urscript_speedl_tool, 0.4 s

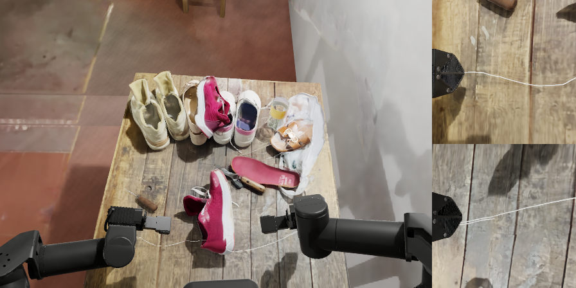R 295 1097 269, 22 97 2, -7 -1 100, 0. L -282 1127 257, -21 98 0, -1 -1 -100, 0. Camera 1195, 1 88 47, 100 -1 0

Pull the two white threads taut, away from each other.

speedl(in_tool([-0.009, 0.001, 0.002, 0.00, 0.00, 0.00]), a=5) # right
rq_move(255) # right
speedl(in_tool([-0.097, 0.063, -0.005, 0.00, 0.00, 0.01]), a=5) # left
rq_move(255) # left
